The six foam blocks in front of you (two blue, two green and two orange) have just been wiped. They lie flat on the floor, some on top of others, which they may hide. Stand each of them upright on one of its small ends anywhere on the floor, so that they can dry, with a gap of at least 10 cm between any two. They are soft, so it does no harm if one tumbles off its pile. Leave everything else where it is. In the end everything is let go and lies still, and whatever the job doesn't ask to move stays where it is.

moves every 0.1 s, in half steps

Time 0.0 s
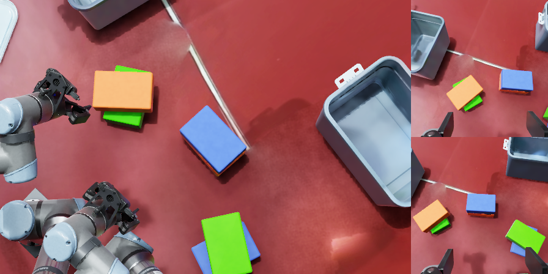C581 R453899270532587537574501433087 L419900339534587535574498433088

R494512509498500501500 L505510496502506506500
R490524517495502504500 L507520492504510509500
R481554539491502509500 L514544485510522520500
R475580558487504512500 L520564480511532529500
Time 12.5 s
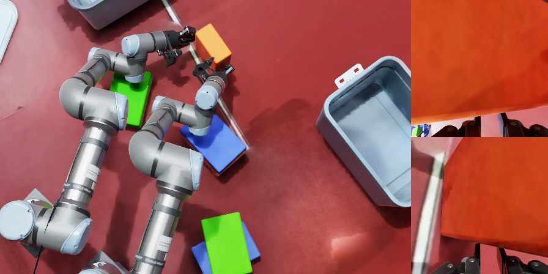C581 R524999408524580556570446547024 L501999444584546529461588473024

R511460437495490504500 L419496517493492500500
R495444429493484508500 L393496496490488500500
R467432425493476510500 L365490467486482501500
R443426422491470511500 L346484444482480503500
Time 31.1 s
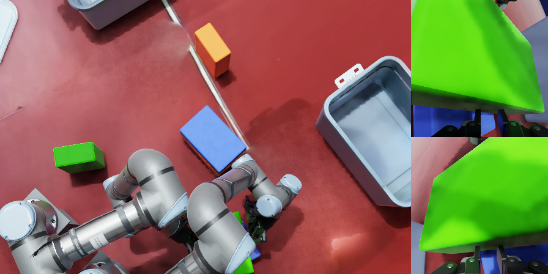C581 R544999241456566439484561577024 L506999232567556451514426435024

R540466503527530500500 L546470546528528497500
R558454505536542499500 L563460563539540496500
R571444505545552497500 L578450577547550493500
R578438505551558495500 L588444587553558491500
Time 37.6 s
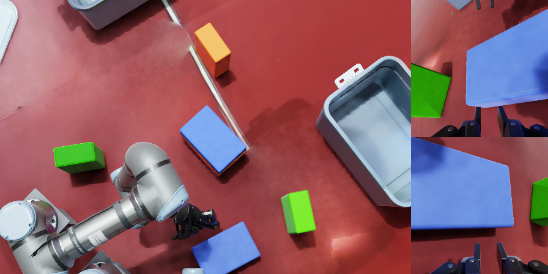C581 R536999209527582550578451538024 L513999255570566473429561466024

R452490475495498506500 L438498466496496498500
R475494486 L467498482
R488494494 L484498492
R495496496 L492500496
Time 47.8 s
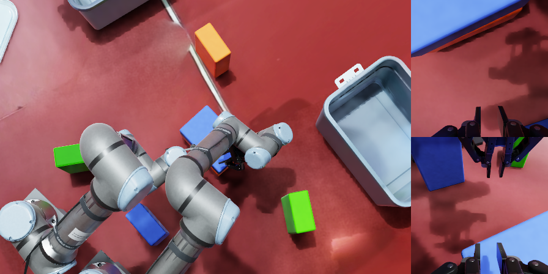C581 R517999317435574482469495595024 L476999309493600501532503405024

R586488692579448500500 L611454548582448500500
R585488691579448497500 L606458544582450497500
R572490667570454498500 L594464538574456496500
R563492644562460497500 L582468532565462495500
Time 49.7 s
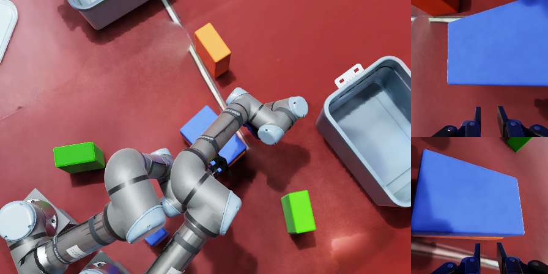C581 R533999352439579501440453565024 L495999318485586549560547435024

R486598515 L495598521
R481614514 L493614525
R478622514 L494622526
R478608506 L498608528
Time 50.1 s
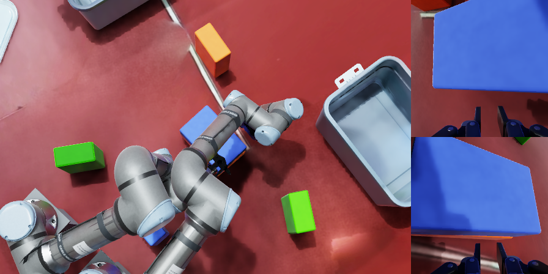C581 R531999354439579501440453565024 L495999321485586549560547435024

R477592502 L503594528
R476564495 L510566527
R475542489 L514544527
R477526485 L518526524
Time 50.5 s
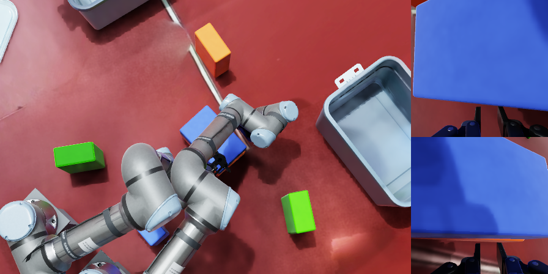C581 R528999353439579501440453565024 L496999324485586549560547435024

R478514484 L518514521
R486496488 L513500515
R491482494 L510490510
R495462496 L508466507
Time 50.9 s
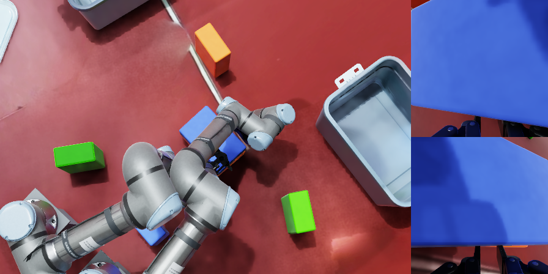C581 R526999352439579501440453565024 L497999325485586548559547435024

R496446498 L508446507
R497436500 L508432507
R497434500 L508426507
R497448500 L508440507
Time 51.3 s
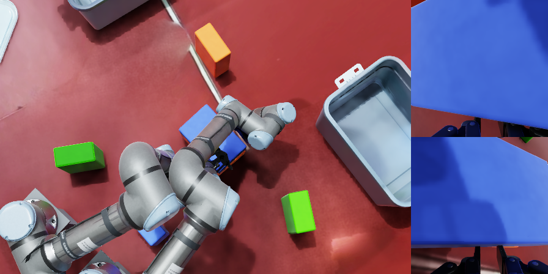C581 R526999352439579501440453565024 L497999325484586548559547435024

R497464500 L508456507
R496478498 L508470507
R496488498 L506480505
R496492498 L506486505
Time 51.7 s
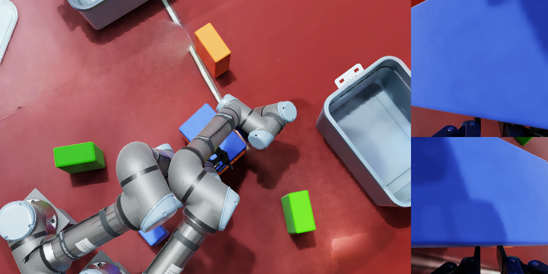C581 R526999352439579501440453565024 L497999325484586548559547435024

R496494498 L506488505
R497496500 L506490505
R497496500 L509490506
R497496500 L509490506
R497496500 L509490506
R497496500 L509490506
L509490506
L509490506
L509490506
L509490506
L509490506
R506488481491504494500 L511478492493502490500
R512478462482508489500 L515468477484506485500
R523462429467514479500 L522448452470512475500
R534448404456520470500 L527432431458518466500
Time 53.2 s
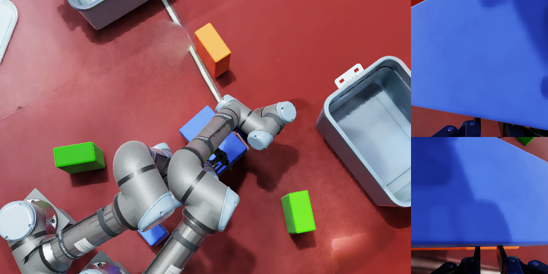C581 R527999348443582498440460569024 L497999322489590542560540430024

R540440382445524466500 L528424416449524460500
R542434368439526460500 L531420406441526456500
R542436361435528458500 L529422400438528456500
R540436355433530459500 L527426398435528455500
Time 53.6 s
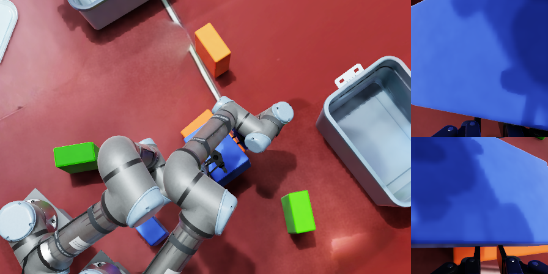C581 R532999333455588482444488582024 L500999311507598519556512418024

R537440354431530459500 L525430398435528455500
R536442352432530461500 L525436398433528455500
R532452353430528462500 L522446397431528456500
R529460353429528463500 L522454397432528458500
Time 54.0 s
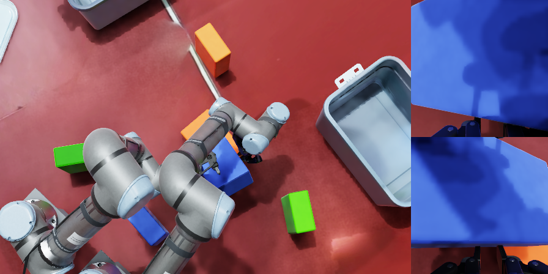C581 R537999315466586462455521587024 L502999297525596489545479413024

R526478355427526464500 L519474397429526460500
R522494357425526465500 L517492398429524460500
R516518362425524468500 L515518402427522464500
R511542366423522469500 L511540403425520465500
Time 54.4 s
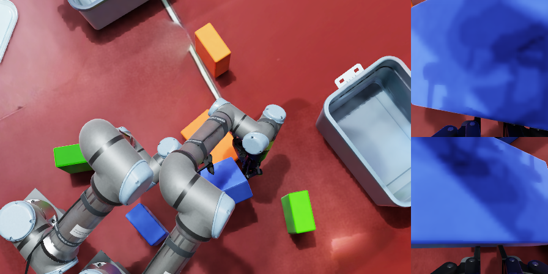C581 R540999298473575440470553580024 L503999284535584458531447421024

R505568375423518472500 L508566410424518467500
R501588383421516473500 L505586415423516469500
R496598399429514477500 L501594427430512472500
R490600415436510480500 L498598437436508477500
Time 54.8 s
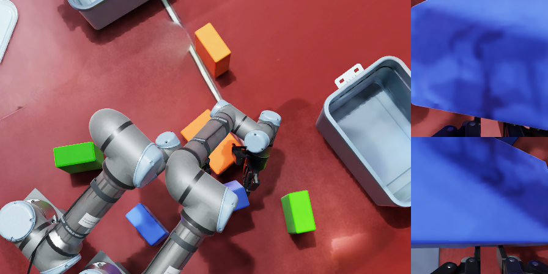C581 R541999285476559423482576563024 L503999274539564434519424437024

R490592438452508485500 L498588457453504483500
R489582458467504492500 L500578473467502489500
R491568474479502495500 L502564486481500491500
R494556485489502498500 L504552495489500495500
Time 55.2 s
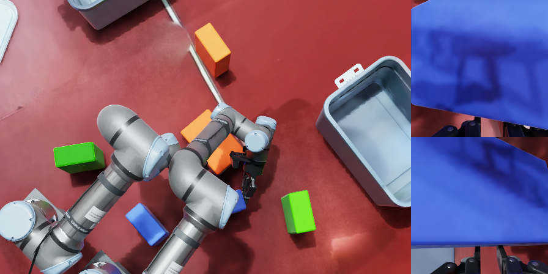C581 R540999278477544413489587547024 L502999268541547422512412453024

R494540492493502500500 L504534499495500496500
R495526496 L507520502
R495514496 L505508504
R496508498 L506502505
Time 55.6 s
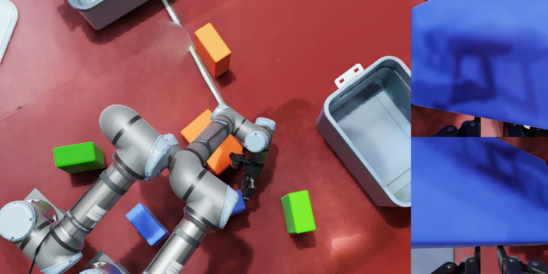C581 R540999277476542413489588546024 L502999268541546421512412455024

R496504498 L506500505
R496502498 L506498505
R496502498 L506498505
R496502498 L506496505
R496502498 L506496505
R496502498 L506496505
R496502498 L506496505
R496502498 L506496505
R496502498 L506496505
R496502498 L506496505
R508500501 L491496501
R524500505 L479496498
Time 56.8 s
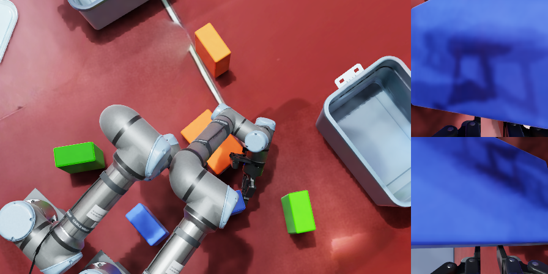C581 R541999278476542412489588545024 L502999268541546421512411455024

R537498517505500504500 L458494501504498499500
R550496528509498506500 L442494502507498502500
R546494560525494514500 L430494526520496510500
R538494589541490522500 L424494548532494516500
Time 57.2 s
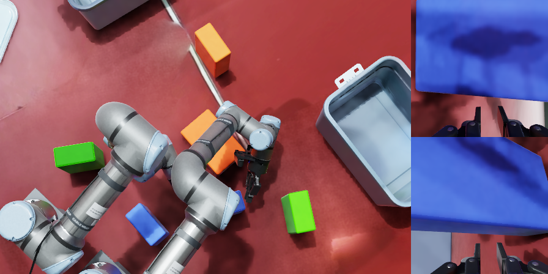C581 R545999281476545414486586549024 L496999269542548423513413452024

R519494622556486533500 L435494577548490525500
R506492647571484543500 L447494600557486530500
R494486665580482546500 L468492620566482533500
R483486673585480549500 L487490631572478534500
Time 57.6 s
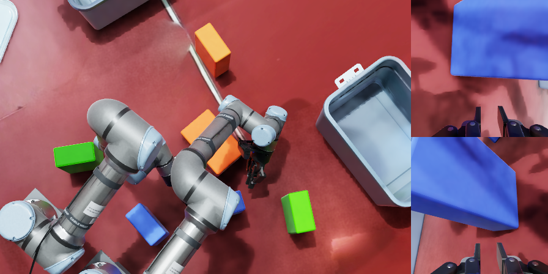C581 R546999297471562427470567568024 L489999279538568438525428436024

R476484674588478550500 L498488637575474535500
R470484673590476548500 L507486639578472532500
R466482671591474547500 L513484637580470531500
R465482669593474546500 L516482634581468530500
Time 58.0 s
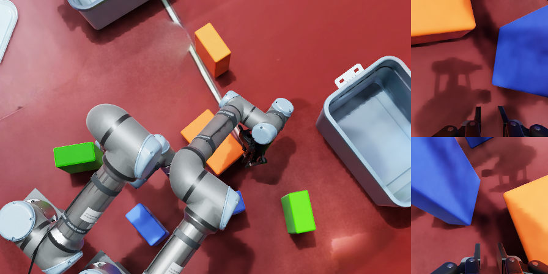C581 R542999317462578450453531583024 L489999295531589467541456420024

R462480666595474545500 L519480627584468530500
R463480660593476543500 L521478621586466529500
R466480654592476542500 L527478612590466528500
R467480648591478540500 L530476602592466527500
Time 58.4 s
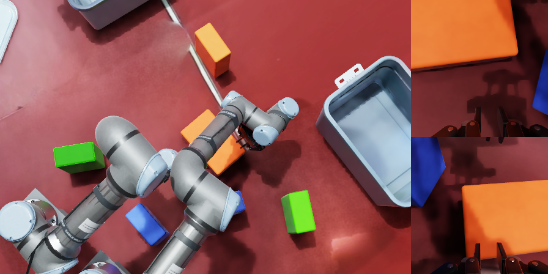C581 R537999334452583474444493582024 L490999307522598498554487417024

R473480629582482534500 L528476586581470523500
R474486608570484528500 L522480568571474520500
R484490573550490521500 L516484545551482512500
R491492546533494511500 L511488529532490506500
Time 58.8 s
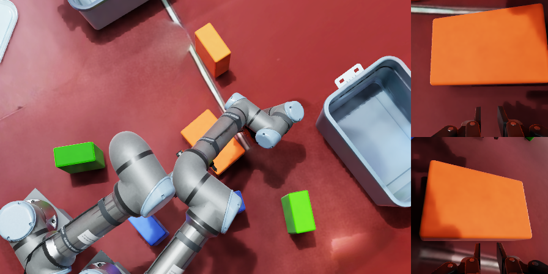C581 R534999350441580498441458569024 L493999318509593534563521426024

R496496525518496507500 L508492514518494504500
R499498513510498503500 L505496506508498501500
R502500506 L502498503
hold
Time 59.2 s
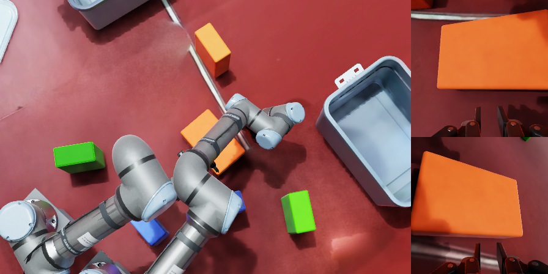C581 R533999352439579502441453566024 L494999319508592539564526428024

hold
hold
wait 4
R497520500 L500520503
R494540499500504500500 L498540507500502500500
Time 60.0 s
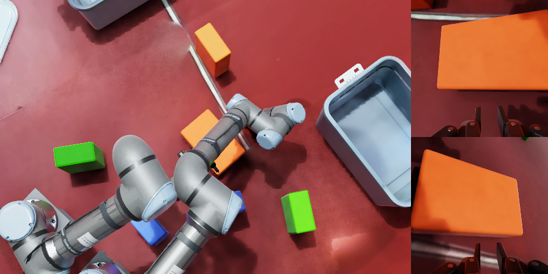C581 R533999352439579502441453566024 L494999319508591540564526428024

R490572503 L495572511
R486598508500506500500 L496600515500504500500
R480614510 L497614517
R475622510 L499622518
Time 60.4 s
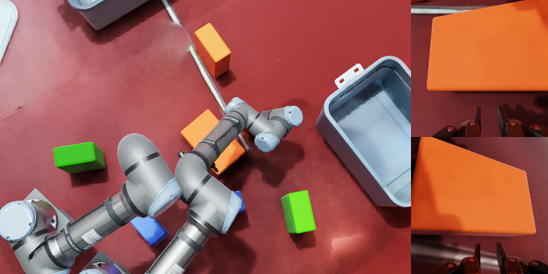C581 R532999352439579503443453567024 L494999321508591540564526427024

R473608507 L503608520
R472594503 L507594520
R470566497 L513566521
R471544491 L516544523
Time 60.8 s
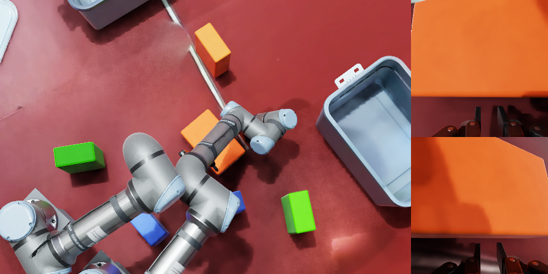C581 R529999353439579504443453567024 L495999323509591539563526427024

R472526488 L518526521
R474514484 L519516519
R480498490 L513502515
R488482497 L509490509
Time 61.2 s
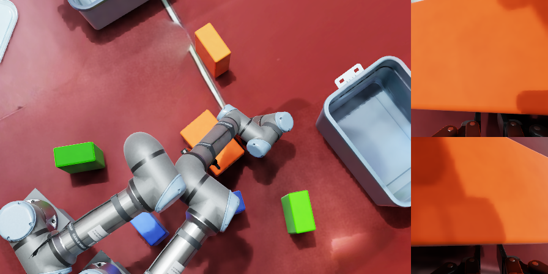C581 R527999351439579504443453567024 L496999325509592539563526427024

R492462499 L508466507
R492446499 L508446507
R493438500 L508432507
R494434502 L508428507
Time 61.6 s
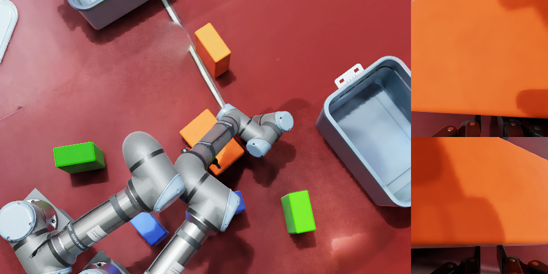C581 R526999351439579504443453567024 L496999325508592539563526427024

R494448502 L508442507
R494464502 L506458505
R494478499 L506472505
R494488499 L506482505
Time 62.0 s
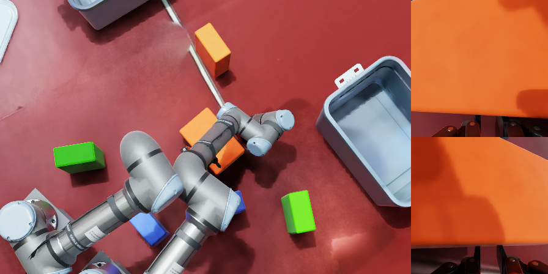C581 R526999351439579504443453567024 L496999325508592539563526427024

R494492499 L506486505
R494496499 L506488505
R494496499 L506490505
R494496499 L506490505
R494496499 L506492505
R496498501 L506492505
R496498501 L508492507
R496498501 L508492507
R496498501 L508490507
R496498501 L508490507
R496498501 L508492504
R490490497489504495500 L500480507492506493500
R485484493481508491500 L491470509485510489500
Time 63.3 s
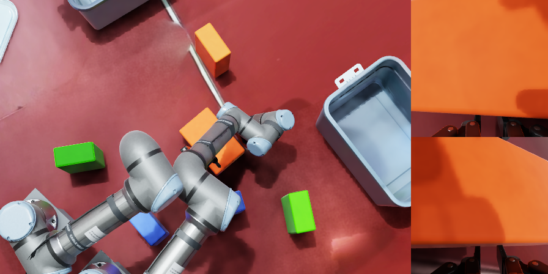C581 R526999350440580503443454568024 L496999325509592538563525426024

R476470488465516483500 L474452512469518481500
R468456484454524477500 L462436515456524473500
R460446475442530471500 L449426515445530468500
R455440469435534468500 L441420514437534464500
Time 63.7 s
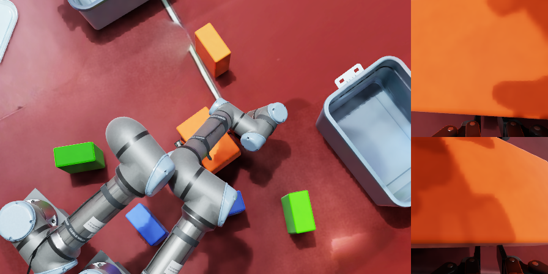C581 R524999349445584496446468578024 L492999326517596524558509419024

R449438463431536466500 L435420513434536464500
R442436458431536466500 L430422509433536462500
R438438456429534467500 L428426506431534463500
R434440454429534467500 L426432504430532462500
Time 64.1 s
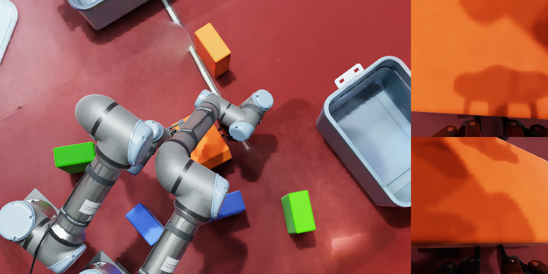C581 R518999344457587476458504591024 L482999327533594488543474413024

R433446452432532471500 L428440500432530465500
R433452452433530472500 L430446499434528467500
R434458454437526474500 L433454497439526470500
R434462457439524478500 L434460498440524472500
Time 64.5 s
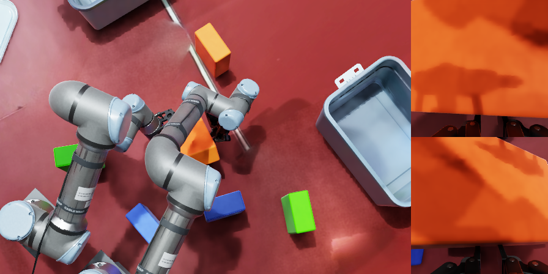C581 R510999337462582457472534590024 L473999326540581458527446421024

R434468457440522479500 L436468497442522475500
R432474458441522481500 L436476494442522478500
R430488455438522483500 L434486491440522479500
R426500450437524484500 L432498488439522480500
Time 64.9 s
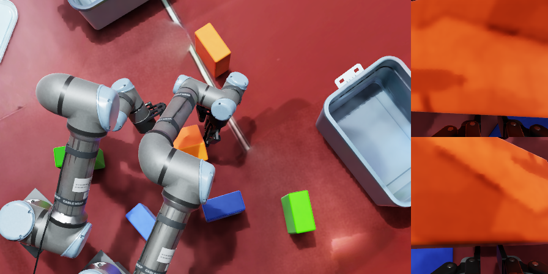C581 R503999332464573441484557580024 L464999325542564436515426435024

R421510449435524485500 L428508486435522483500
R417518447433526489500 L425518485433524487500
R418524448435524493500 L427522484436524490500
R420526452439524495500 L429526485440522492500
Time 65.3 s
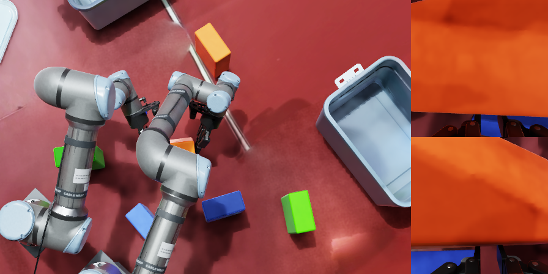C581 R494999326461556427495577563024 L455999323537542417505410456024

R435534461450520497500 L446532487451518494500
R447542472463514497500 L459540491462514495500
R463544483476510498500 L475542493476508498500
R476544490486506501500 L486542498486504498500
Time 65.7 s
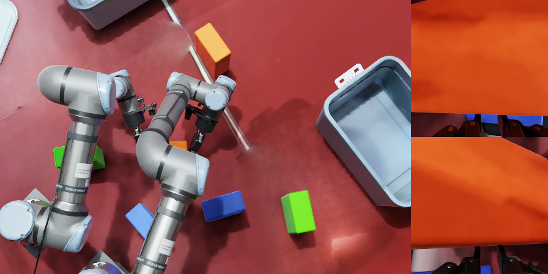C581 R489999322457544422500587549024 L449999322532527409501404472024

R482534496493504500500 L493530498492502499500
R487522499 L499520498
R488514501 L502510499
R491508501 L502504499
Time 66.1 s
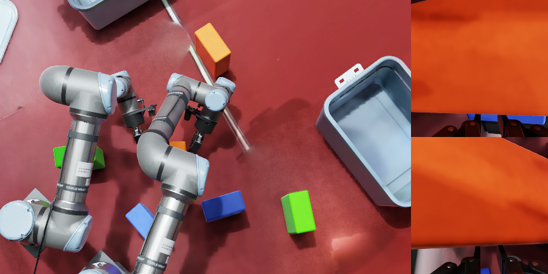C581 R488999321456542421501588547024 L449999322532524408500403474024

R491506501
R491504501
R492502503
R492502503
R492502503
R492502503
R492502503
R492502503
R492502503
R492502503
R507502502 L488498501
R522500504 L474498502
R540490498 L455488503
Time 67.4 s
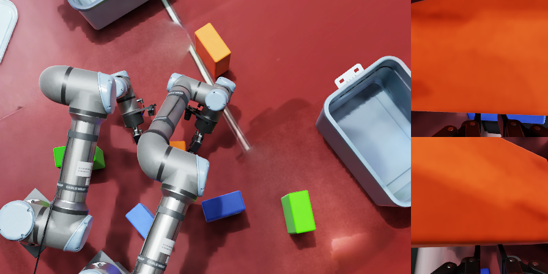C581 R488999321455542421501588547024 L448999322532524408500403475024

R559480489 L439478505
R564446473 L435444515
R564416456 L436414527
R548380440498500501500 L453378537498502501500
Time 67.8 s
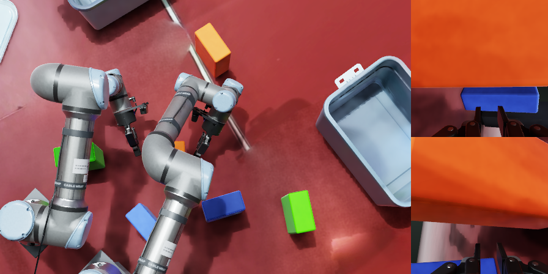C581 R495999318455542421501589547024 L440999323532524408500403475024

R531352428 L467352544
R513336419498500501515 L485336548498502501515
R496328414498500501515 L497328550500502500515
R484324410500500500540 L508324549500500500540
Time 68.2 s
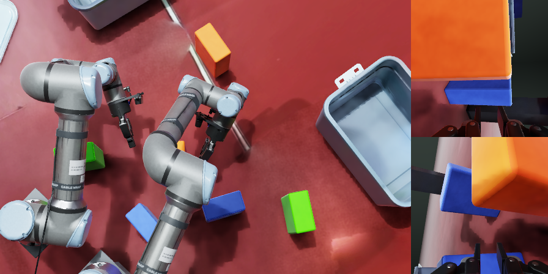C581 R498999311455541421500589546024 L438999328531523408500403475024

R474324407500500500540 L514322547502500499540
R468326409502500499540 L520324545502500499540
R464330410502500499540 L523328542502500499540
R467350420503500500537 L521348536502500499537
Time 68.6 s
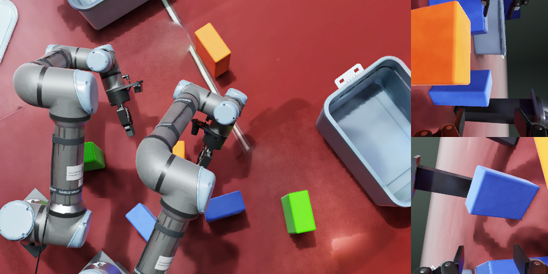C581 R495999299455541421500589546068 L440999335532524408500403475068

R469370431503500500524 L520368530502500499524
R479410451503500500516 L514406522502500499516
R488442469502500499510 L509440513500500500510
R493468483 L506464508
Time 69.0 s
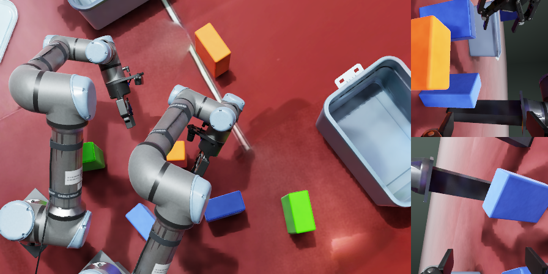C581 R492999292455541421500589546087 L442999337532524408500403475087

R497482492 L504480505
R498490497 L502488503
R499494498 L501492502
L501496502
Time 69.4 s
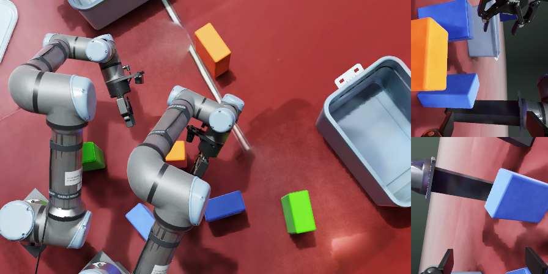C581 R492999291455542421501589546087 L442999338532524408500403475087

L500498500
hold
hold
hold
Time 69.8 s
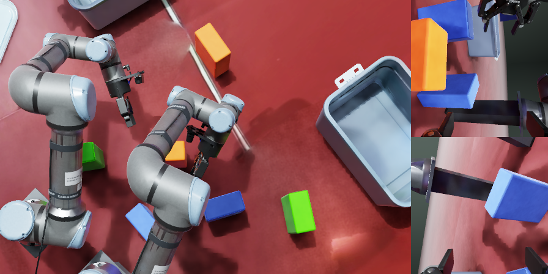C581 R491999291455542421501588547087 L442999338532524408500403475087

hold
hold
hold
hold
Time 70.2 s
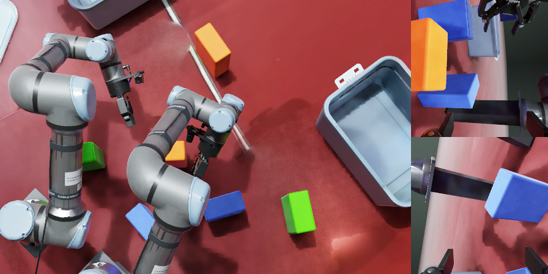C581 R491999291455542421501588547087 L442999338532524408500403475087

hold
hold
hold
hold
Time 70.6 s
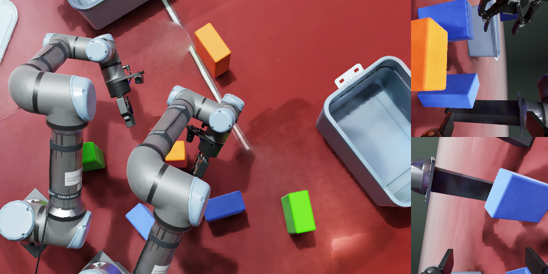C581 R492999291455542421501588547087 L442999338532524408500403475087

done
